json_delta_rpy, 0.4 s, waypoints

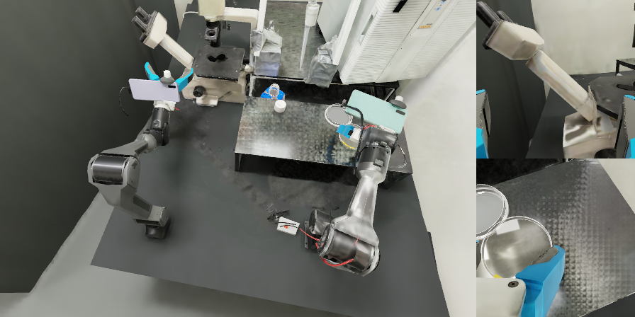R 303 -390 175, 58 -25 -78, -46 -89 -6, 91. L 545 289 220, 100 6 3, 6 -99 -10, 147. Camera -198 -4 907, 47 1 -88, 6 -100 2

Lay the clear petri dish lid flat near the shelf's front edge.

{"right": {"position": {"x": -4.0, "y": 1.9, "z": 27.3}, "rotation": {"roll": -0.1, "pitch": 2.3, "yaw": 0.9}, "grip": 0.59}, "left": {"position": {"x": 0.0, "y": 0.0, "z": 0.2}}}
